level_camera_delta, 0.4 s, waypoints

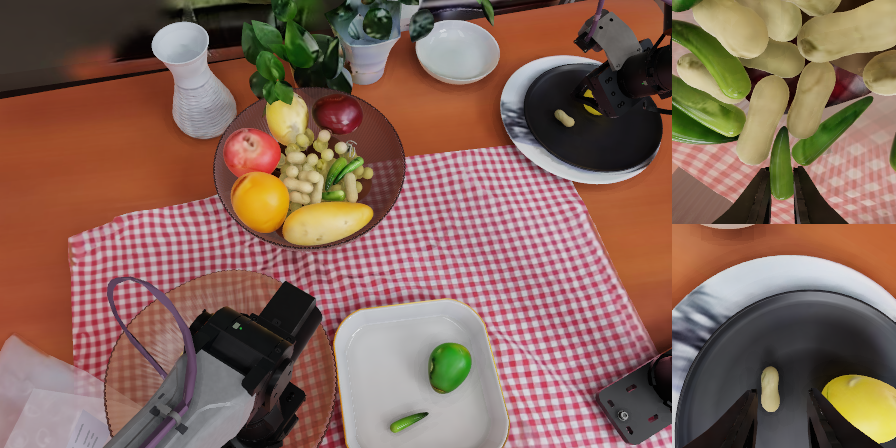R 380 613 511, -27 84 47, 79 -9 61, 26. L -87 661 20, -1 97 -26, 56 22 80, 11. Camera 698, 0 91 42, 100 0 0

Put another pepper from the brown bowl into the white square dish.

R500500500498499500499 L508398512530499483494
